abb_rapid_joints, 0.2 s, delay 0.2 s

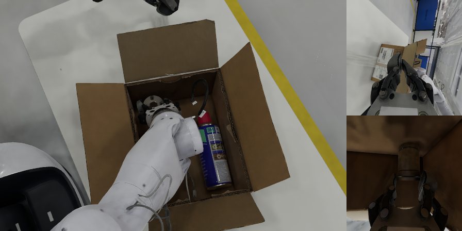R joints -21 -83 3 -38 126 35 -3, 446 2 80, 9 61 -78, -99 13 -1, 58. L joints 38 -61 -65 -56 -12 -1 -52, 583 157 224, 53 -78 -34, 13 -33 94, 0. Camera 336 -331 1052, 14 28 -95, 89 -45 0
T_ROB_R: MoveAbsJ [-21.2,-83.3,3.1,-37.8,125.6,35.2,-3.1], vmax, fine, tool0;
T_ROB_R: g_MoveTo 57.6;
T_ROB_L: MoveAbsJ [37.6,-60.7,-64.6,-56.2,-11.7,-0.8,-51.9], vmax, fine, tool0;
T_ROB_L: g_MoveTo 0.0;

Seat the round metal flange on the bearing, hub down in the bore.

T_ROB_R: MoveAbsJ [-21.3,-83.4,3.0,-37.6,125.6,35.4,-3.3], vmax, fine, tool0;
T_ROB_R: g_MoveTo 72.6;
